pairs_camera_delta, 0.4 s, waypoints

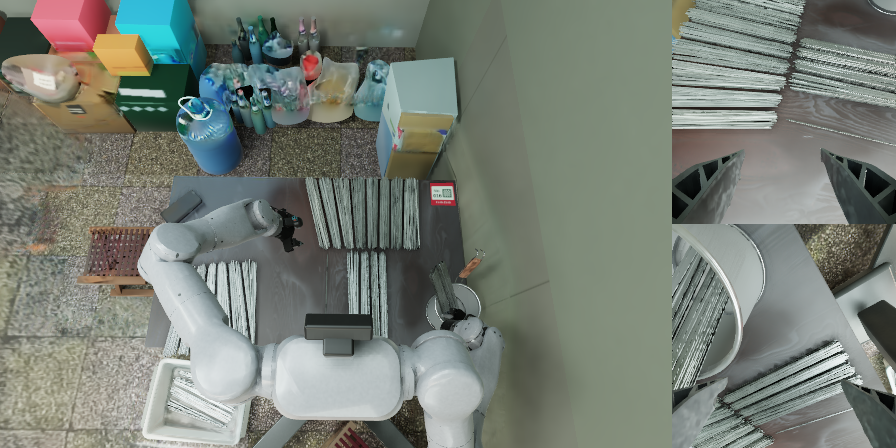R 321 331 1299, -26 13 96, -59 76 -26, 82. L -124 41 1350, 44 22 87, 23 91 -34, 56. Camera 1540, 1 -36 -93

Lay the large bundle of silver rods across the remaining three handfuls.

R: position x=-16 y=+40 z=-3 rotation rx=-5.8 ry=-3.2 rz=-10.0 grip=+1 | L: position x=+0 y=+0 z=+0 rotation rx=+0.0 ry=-0.3 rz=-0.1 grip=+1
